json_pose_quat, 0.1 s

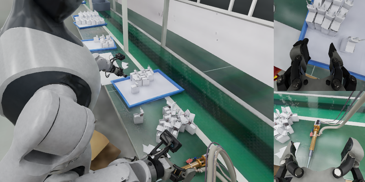R 350 -244 191, 94 14 -29, 16 -99 2, 121. L 387 547 119, 72 26 -64, 34 -94 1, 47. Camera 52 -552 768, 30 76 -57, 93 -37 0
{"right": {"position": [0.350, -0.244, 0.191], "rotation": [0.037, -0.801, -0.071, -0.593], "gripper": 0.121}, "left": {"position": [0.387, 0.547, 0.119], "rotation": [0.071, -0.893, -0.159, -0.416], "gripper": 0.047}}

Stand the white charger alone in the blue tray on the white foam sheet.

{"left": {"position": [0.397, 0.487, 0.124], "rotation": [0.038, -0.902, -0.088, -0.420], "gripper": 0.048}}
